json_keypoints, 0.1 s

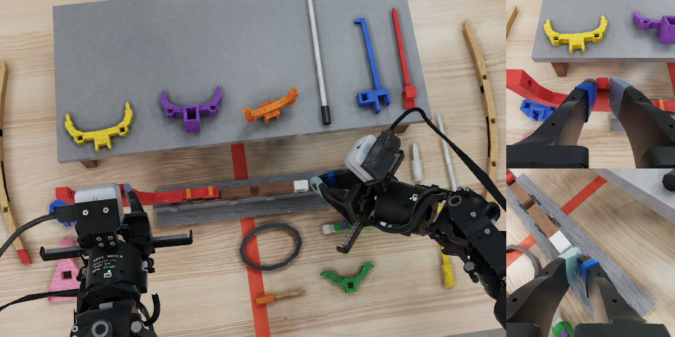R 307 -95 50, 46 73 -51, 74 -63 -23, 0. L 309 153 131, 87 -1 -49, -1 -100 0, 10. Camera 130 14 824, 26 -3 -97, -12 -99 0
{"right": {"points": [252.4, -182.3, 112.0, 299.9, -89.0, 52.6, 314.7, -101.6, 48.0]}, "left": {"points": [204.5, 154.0, 189.7, 309.0, 138.2, 131.0, 309.3, 168.1, 131.1]}}

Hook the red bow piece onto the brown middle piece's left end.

{"right": {"points": [252.4, -182.4, 112.0, 299.9, -89.1, 52.6, 314.7, -101.7, 48.0]}, "left": {"points": [204.7, 153.9, 190.1, 309.3, 143.0, 131.5, 309.5, 163.0, 131.6]}}
